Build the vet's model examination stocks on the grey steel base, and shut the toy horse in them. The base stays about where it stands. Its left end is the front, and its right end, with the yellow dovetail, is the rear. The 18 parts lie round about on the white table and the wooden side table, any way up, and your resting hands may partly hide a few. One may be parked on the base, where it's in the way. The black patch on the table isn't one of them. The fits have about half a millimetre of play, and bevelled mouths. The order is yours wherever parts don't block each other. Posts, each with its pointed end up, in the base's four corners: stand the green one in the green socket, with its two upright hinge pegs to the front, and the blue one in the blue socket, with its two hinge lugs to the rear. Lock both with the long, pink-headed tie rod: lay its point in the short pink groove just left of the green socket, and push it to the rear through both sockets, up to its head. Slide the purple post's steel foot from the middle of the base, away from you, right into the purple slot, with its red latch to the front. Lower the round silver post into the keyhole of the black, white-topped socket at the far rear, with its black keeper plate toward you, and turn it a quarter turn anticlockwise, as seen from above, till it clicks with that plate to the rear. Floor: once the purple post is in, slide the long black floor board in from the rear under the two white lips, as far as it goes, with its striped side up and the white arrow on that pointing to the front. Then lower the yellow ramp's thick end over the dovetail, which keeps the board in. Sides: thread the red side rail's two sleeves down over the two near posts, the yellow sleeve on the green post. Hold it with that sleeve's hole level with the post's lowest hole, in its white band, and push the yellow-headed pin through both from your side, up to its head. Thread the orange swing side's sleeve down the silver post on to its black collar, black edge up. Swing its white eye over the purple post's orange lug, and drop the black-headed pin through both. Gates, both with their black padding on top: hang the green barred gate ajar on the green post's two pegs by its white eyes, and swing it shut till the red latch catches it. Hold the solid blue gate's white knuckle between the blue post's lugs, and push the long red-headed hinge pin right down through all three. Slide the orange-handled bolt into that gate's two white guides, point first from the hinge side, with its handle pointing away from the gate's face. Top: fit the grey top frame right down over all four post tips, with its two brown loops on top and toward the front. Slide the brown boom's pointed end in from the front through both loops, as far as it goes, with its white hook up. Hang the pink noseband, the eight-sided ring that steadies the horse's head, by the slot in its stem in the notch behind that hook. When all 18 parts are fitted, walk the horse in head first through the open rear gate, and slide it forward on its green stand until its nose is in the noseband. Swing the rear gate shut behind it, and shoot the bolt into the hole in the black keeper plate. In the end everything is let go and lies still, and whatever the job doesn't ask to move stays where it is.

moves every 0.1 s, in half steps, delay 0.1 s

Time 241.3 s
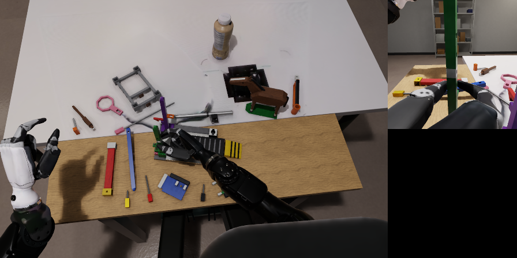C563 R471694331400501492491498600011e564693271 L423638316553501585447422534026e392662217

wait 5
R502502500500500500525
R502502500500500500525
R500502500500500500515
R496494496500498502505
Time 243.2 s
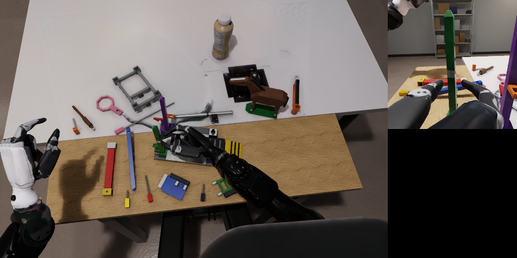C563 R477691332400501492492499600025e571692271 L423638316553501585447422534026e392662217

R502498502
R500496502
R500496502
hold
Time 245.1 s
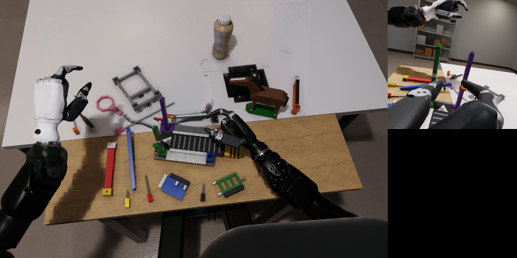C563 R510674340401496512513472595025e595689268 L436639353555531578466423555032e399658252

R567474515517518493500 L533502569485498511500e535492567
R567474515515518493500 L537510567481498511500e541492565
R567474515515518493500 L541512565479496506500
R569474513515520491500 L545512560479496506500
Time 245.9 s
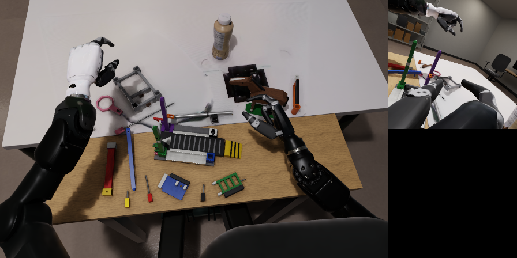C563 R536662345407498537533451581025e609685263 L451648375543562565474439575032e418657274

R568478497513518493500e546480480 L572520532478502494500
R567478491515516491500 L574518526478502500500
R567478485517518491500 L575514522478500502500
R569480485515518493500 L579512520478502500500
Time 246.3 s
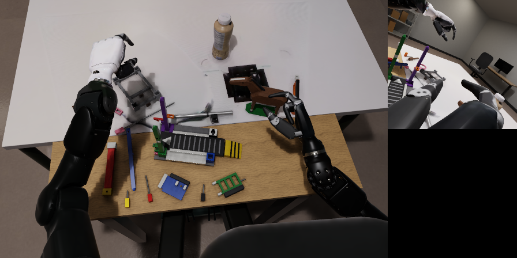C563 R547657344411498546539443572025e616682259 L461652379541573556474451583032e432661282

R568482483515516493500 L585512513478504500500
R568480481515516491500 L582510506478502504500e590494533
R566482479515518489500 L586510503480502504500
R564482479515518487500 L592514497480506502500
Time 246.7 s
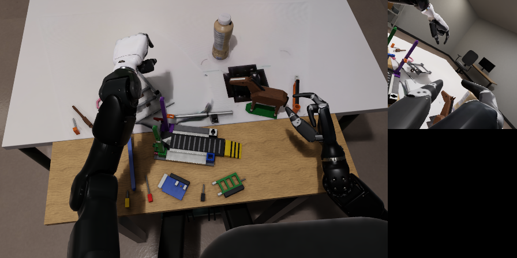C563 R561652340418496557543432559026e623679253 L477657381537583541476466591032e450659288

R562484481513516487500 L585516493479504506500
R562484483511516487500 L577518492479502506500
R559482485511518485500 L579526486479504506500
R557482484511518485500 L573534484479504506500
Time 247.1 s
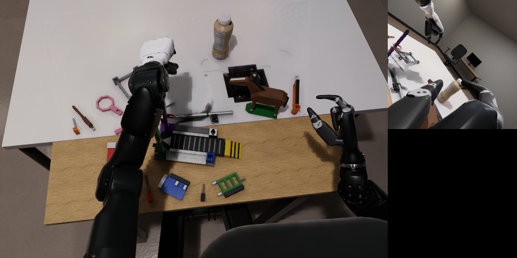C563 R571648338423497564544425549026e628676248 L488662379533590529479477595032e461657291

R557482486509518485500 L568536481479504506500
R555484486509518483500 L558544480481506509500
R555482486509518483500 L552552480483506509500
R553482488507516483500 L542558481485506509500e553512488
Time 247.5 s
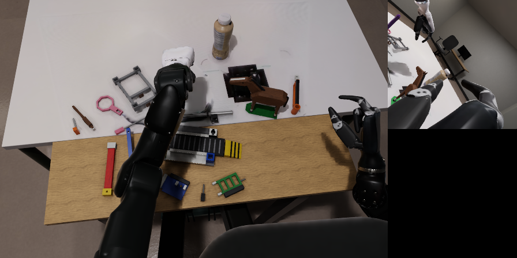C563 R581644335431499572541417538026e634671243 L499671376528595516482488598032e471657291

R551482488507518483500 L534566481485506507500e549522484
R551480488510518481500 L538574477484508501500
R549480488507516483500 L526576478488508503500
R533490493503510488500 L513574483492506503495
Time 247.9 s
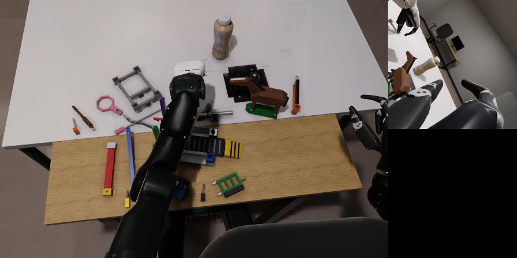C563 R590639334439501579535411529026e638667239 L504683373524597507486496599032e477660289

R512500497500506494500 L505578482492506501495
R502502498 L505574482492506499500
L505550486494504500500e515520485
L503540488496504500500e517518485
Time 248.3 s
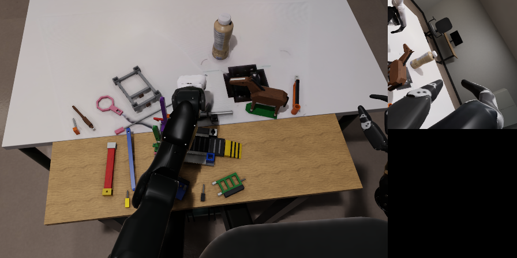C563 R592639333441503580534410528026e639665238 L503696370522597502489501599032e478664286

L509536489496504494500
L505536490
L499532492
L503524492498504498500
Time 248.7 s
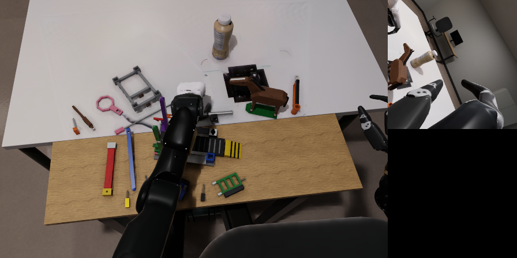C563 R592639333441503581533410528026e639665237 L504702369524597501490502599032e479667284

L504520494
L502518496
L500516496
L500516496
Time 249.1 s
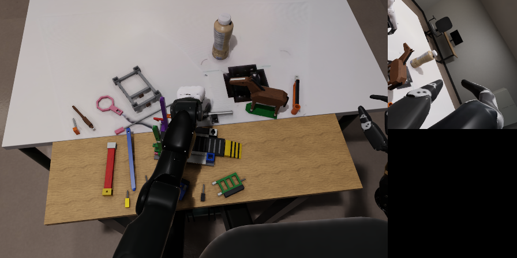C563 R592639333441503581533410528026e639665237 L504706368525597500491502600032e479669283

L502516496
L502510496
L504504498
L506500498
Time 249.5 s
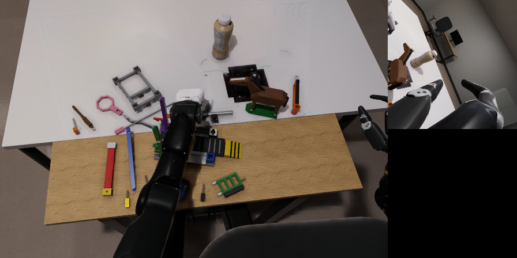C563 R592639333441503581533410528026e639665237 L503708367525597500491503600032e479670283

L506498500
L506498500
L504498500
hold
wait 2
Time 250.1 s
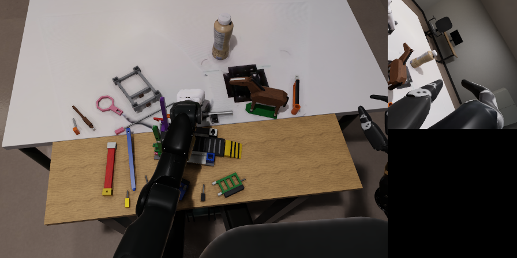C563 R592639333441503581533410528026e639665237 L504708367525597500492502600032e479670283

L504504500
L506510500
L506516498
L506516498
L504510498
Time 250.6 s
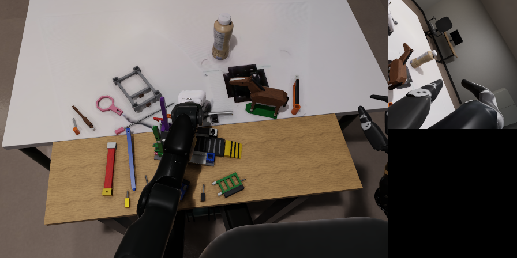C563 R592639333441503581533410528026e639665237 L505710367525597500492502600032e480670283

L504510498
L504512500
L506514498
L506514500
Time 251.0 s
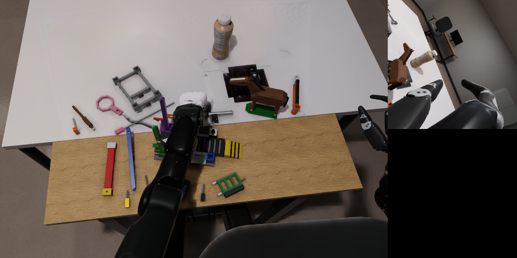C563 R592639333441503581533410528026e639665237 L506712367525597500492502600032e480669282

L504510500
L500504500
hold
hold
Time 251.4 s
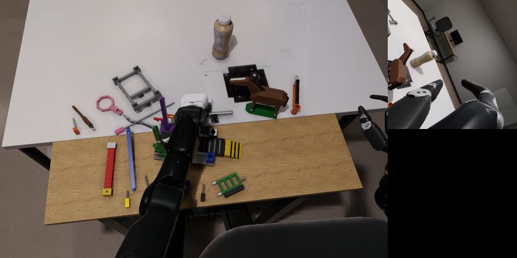C563 R592639333441503581533410528026e639665237 L507714367525597500492502600032e481669283

hold
L498502500
L500504500
L500506500
L500506500
L500504500
L500504500
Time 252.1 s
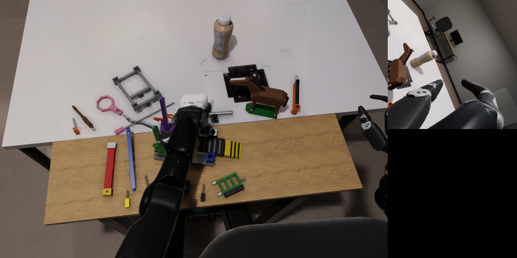C563 R592639333441503581533410528026e639665237 L506715367525597500492503600032e481669283

L500506500
L500508498
L500506498
L500500500
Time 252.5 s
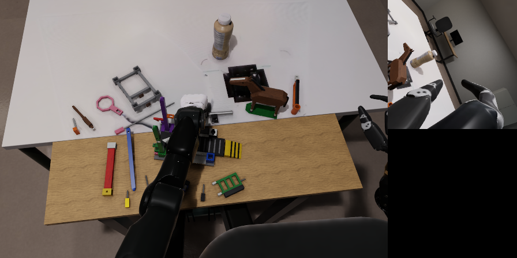C563 R592639333441503581533410528026e639665237 L506715368525597500492502600032e481669283

hold
hold
hold
L500504498498500500470
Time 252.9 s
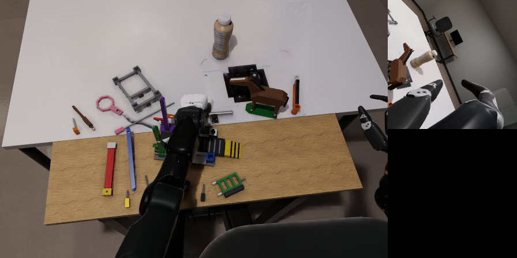C563 R592639333441503581533410528026e639665237 L506715368525597500492502600032e481669283

L500508498498500500470
L500504500498500500494
L500502500500500500493
L500482498500500500493
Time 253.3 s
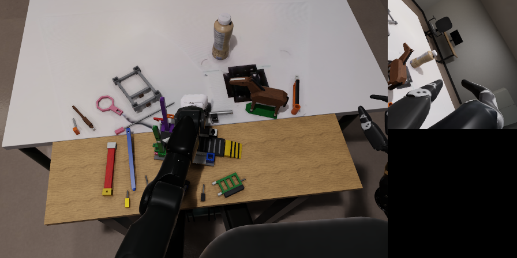C563 R592639333441503581533410528026e639665237 L506715368525597499492503600010e481668283

L500462498
L498450502
L498444506
L498464506
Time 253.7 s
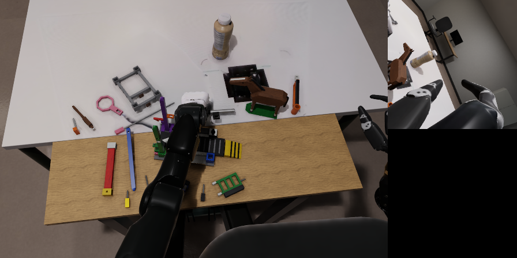C563 R592639333441503581533410528026e639665237 L508708366526596497493505600010e481669283

L496482506
L494496504
L494498504
L494498502
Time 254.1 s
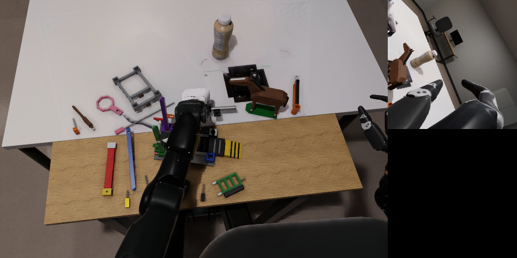C563 R592639333441503581533410528026e639665237 L508706367526597498493504600010e481668283

L494498502
L496500502
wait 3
L504486496503510510493
L509470493506520523493
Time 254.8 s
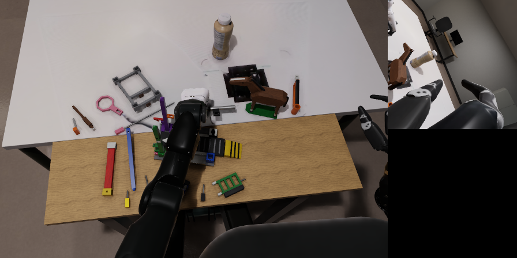C563 R592639333441503581533410528026e639665237 L507705366521598498496503600010e481668283

L513462493508526527493
L513464493508524529493
L509468493508522531493
L511470491510520531493
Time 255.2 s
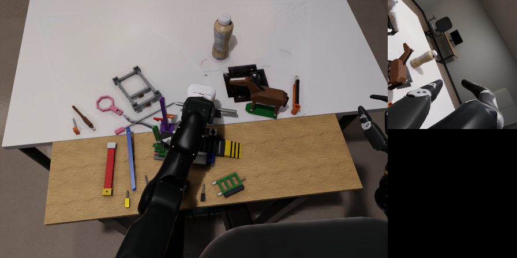C563 R592639333441503581533410528026e639665237 L508700365503600501509499600010e480668283

L511472491509518533493
L511476491507518533493
L513478491507518533493
L513476493509516533493
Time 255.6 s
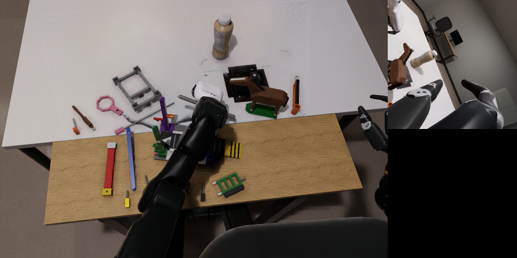C563 R592639333441503581533410528026e639665237 L508695363479598507520497598011e481667284

L515478491509516533493
L517480491509516533493
L515478491511514533493e500490506
L515476489511514535493e497490508
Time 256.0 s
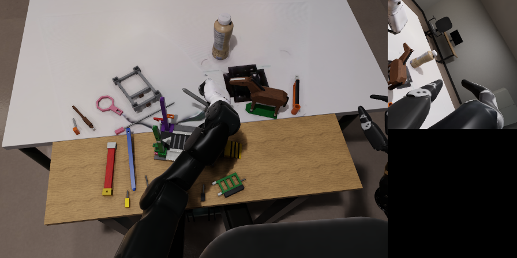C563 R592639333441503581533410528026e639665237 L511691361456588517532497595011e482666284

L511474491513512535493
L504474494513512535493
L509476491511512533493
L511476487513512533493
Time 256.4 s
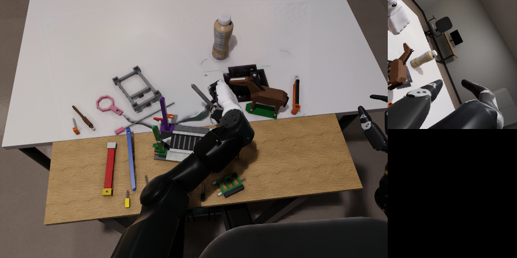C563 R592639333441503581533410528026e639665237 L511687360440575527538497593011e482666285

L513476485513512533493
L513480483513512533493
L512484479513510535493
L512488477513508535493
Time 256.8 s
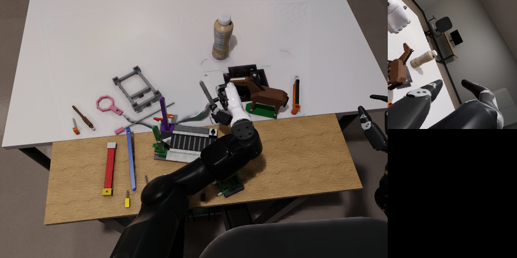C563 R592639333441503581533410528026e639665237 L512682357425552539545497589011e482667284

L512494473513506533493
L510498473514506529493
L510502479509506519493
L508508481505504512493
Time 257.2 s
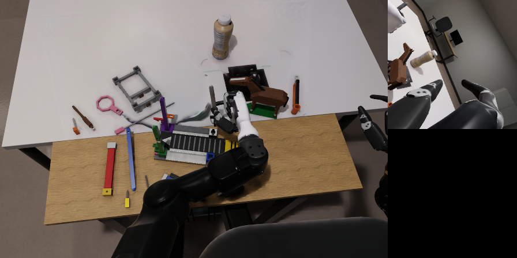C563 R592639333441503581533410528026e639665237 L513681353418535546548497588011e483669282

L505508482505502512493
L508510481505502512493
L508510481505502512493
L508510479505502510493
